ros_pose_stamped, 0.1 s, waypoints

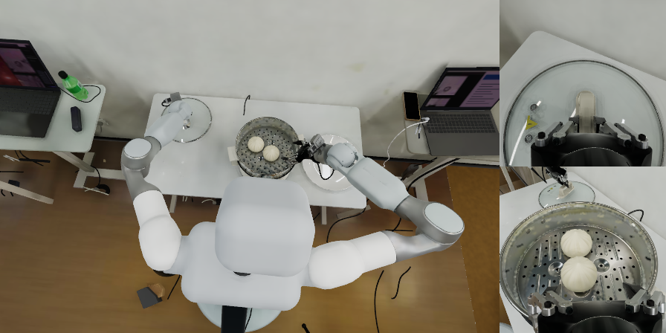R 484 -151 245, 37 56 -74, 83 -56 0, 90. L 732 396 59, 45 21 -87, 43 -90 1, 22. Camera -18 -8 1359, 35 2 -94, 8 -100 1
right_pose: {position: {x: 0.4841, y: -0.1512, z: 0.2450}, orientation: {x: -0.824, y: -0.440, z: -0.316, w: 0.169}}
right_gripper: {position: 0.0901}
left_pose: {position: {x: 0.7320, y: 0.3958, z: 0.0586}, orientation: {x: -0.942, y: -0.212, z: -0.254, w: 0.054}}
left_gripper: {position: 0.0223}

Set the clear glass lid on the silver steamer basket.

right_pose: {position: {x: 0.4850, y: -0.1612, z: 0.2586}, orientation: {x: -0.824, y: -0.432, z: -0.324, w: 0.170}}
right_gripper: {position: 0.0903}
left_pose: {position: {x: 0.7319, y: 0.3975, z: 0.0647}, orientation: {x: -0.942, y: -0.211, z: -0.253, w: 0.056}}
left_gripper: {position: 0.0000}
